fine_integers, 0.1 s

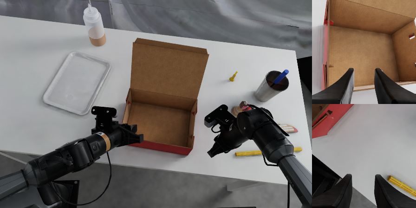R 227 -201 130, 3 3 -100, 71 -71 0, 27. L 223 95 158, 59 -39 -70, -12 -91 40, 26. Camera -2 14 851, 42 2 -91, 14 -99 5
22717,-20076,13003,-28876,-11912,-650,2666,22257,9501,15787,25603,280,8838,2562

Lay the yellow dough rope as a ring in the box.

22811,-22316,12107,-27231,-15087,-660,2762,22084,7768,17683,23118,477,9337,2646
